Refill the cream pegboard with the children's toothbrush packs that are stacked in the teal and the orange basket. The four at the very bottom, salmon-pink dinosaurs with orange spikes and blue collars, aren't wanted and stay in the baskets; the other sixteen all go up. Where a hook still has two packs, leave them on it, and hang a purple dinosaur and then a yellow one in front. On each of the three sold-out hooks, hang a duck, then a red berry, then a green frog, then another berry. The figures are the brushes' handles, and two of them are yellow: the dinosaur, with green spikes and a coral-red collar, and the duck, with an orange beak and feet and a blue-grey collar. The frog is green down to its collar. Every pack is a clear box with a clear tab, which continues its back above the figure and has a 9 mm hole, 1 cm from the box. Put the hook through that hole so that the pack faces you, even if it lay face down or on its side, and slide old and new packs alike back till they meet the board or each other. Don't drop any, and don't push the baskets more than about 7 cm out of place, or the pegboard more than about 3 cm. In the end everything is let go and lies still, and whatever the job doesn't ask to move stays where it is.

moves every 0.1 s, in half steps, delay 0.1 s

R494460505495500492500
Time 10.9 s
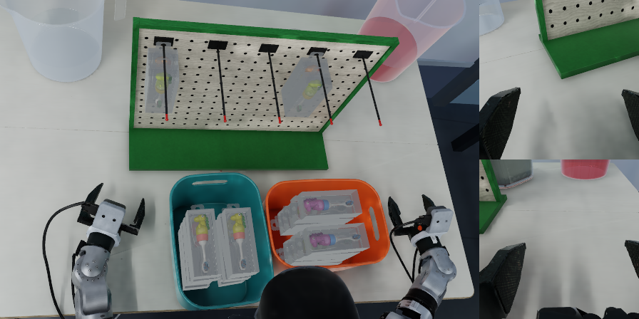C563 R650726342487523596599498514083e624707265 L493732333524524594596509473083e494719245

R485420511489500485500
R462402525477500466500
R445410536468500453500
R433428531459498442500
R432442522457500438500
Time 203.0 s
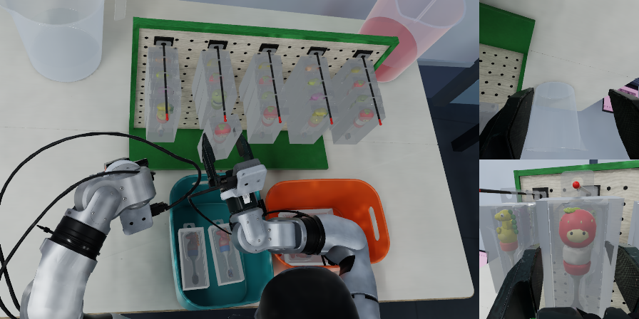C563 R530673343465481591593499536049e590690304 L490694327479589541410498457061e478658269

R497502542494534501490
R500502544494538500490
R501504538496526498490
R503502530498514498490
R504502518e496510498
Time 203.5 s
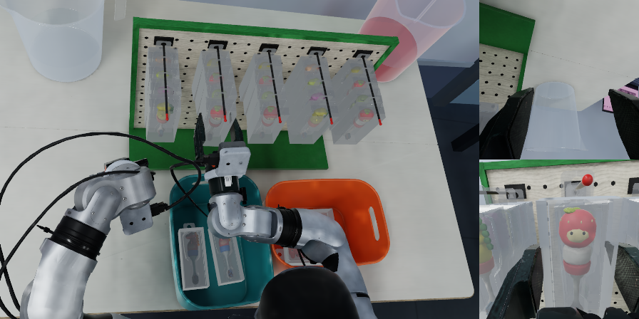C563 R528673351484484597599501517049e580689304 L490694327479589541410498457061e478658269

R501500508e496510498
hold
R502502502
hold
hold
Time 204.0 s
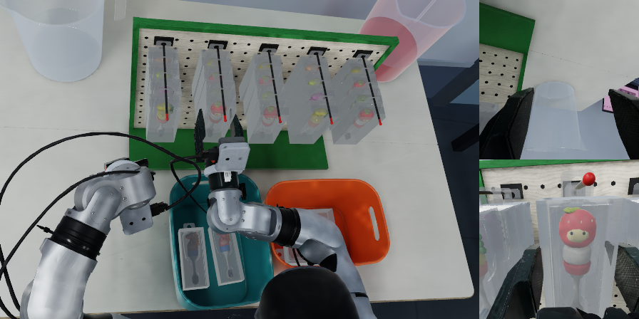C563 R528673352484484597599501516049e580689303 L490694327479589541410498457061e478658269

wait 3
R502502502500500500519
R502502502500500500519
R502502500500500500516
hold
hold
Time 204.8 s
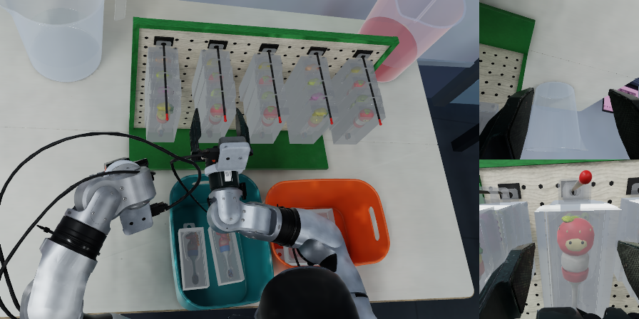C563 R529673353485484597599501515067e580690303 L490694327479589541410498457061e478658269

hold
hold
R503502468500492500500
R507504436500484500500
R517514421499478488500
R522520424498474476500
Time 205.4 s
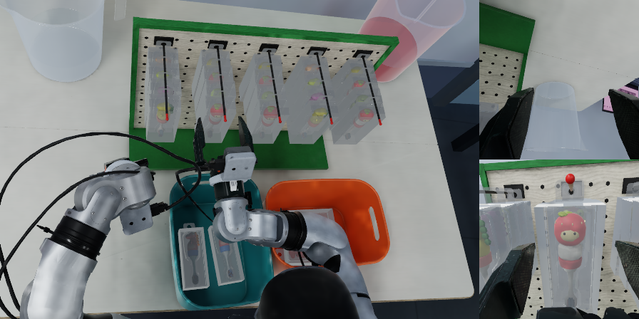C563 R531673347480483597598501520067e585690303 L490694327479589541410498457061e478658269

R540528449496474452500e579498495
R549536468493474435500e591480492
R560536483490474425500
R561536485484474424500
R566536483476474428500
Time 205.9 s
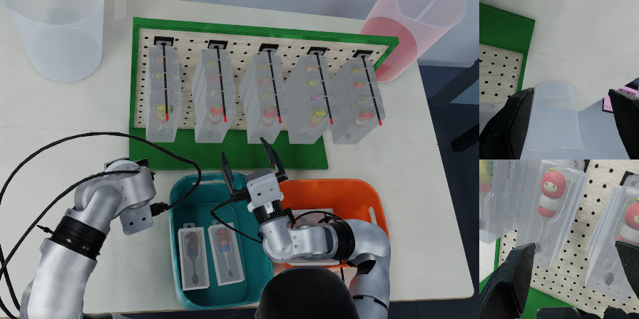C563 R543679339460499592586464537067e603686301 L490694327479589541410498457061e478658269

R570540484470474431500
R573538486465478441500
R573536486464480449500
R569532488463484459500
R571524492467488465500
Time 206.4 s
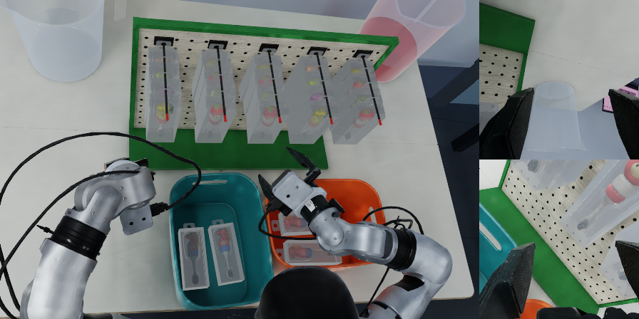C563 R559686336453539579554441561067e620671291 L490694327479589541410498457061e478658269

R567518494470490473500
R569516496472492478500
R569514496473492482493
R568514498475492482493
R569514496475488484495
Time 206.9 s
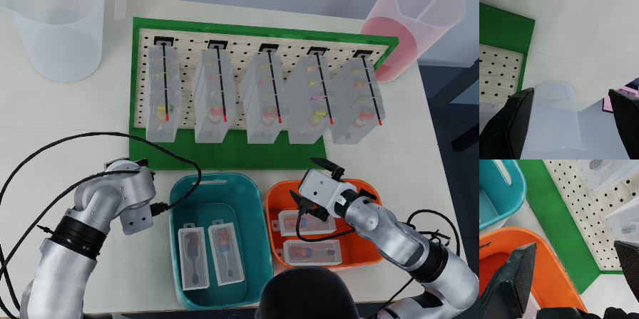C563 R573690333457564563536448578063e626667281 L490694327479589541410498457061e478658269

R571514494473486484500
R579514493471484482500
R583518491469480481500
R595516490468476479500
R601518486466472477500
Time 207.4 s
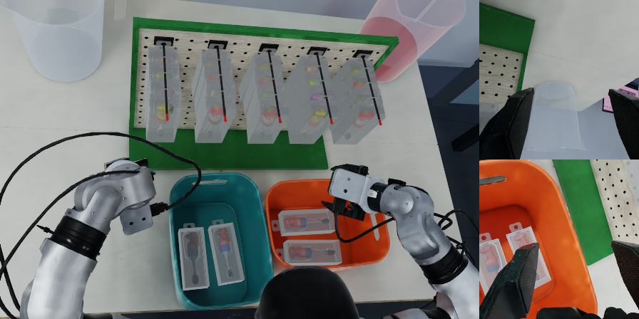C563 R588693330458581541518463591060e628665275 L490694327479589541410498457061e478658269

R573514492475482484500
R540508497489494493500
R512504499
R506502500
R506502502
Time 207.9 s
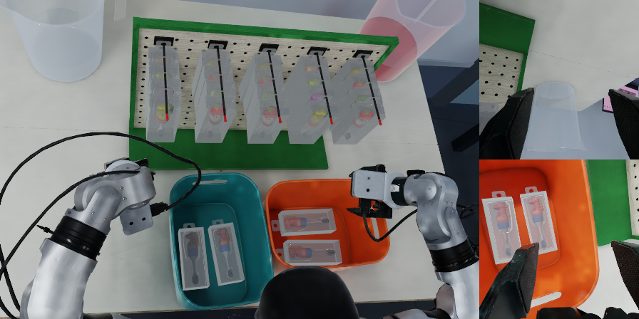C563 R599695329462589526504473596060e629666274 L490694327479589541410498457061e478658269

R506502502
hold
hold
hold
hold
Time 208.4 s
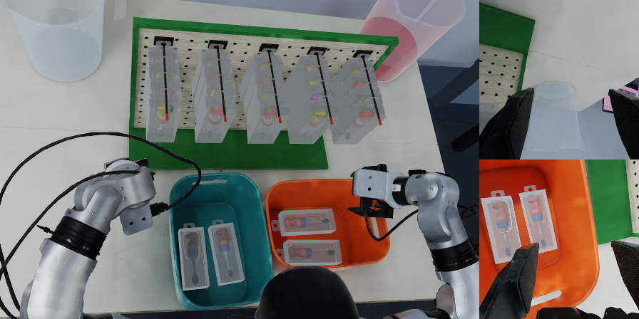C563 R599695329462589526505474596060e629666274 L490694327479589541410498457061e478658269

hold
hold
hold
hold
hold
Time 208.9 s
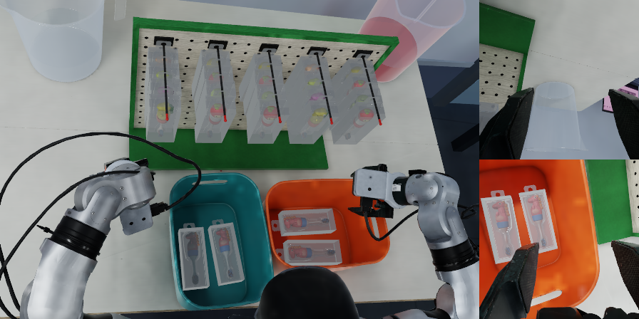C563 R599695329462589526506474596060e629666274 L490694327479589541410498457061e478658269

hold
hold
hold
hold
hold
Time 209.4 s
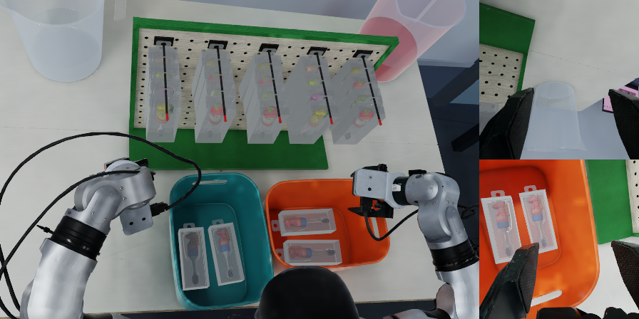C563 R599695329462589526506474596060e629666274 L490694327479589541410498457061e478658269

done
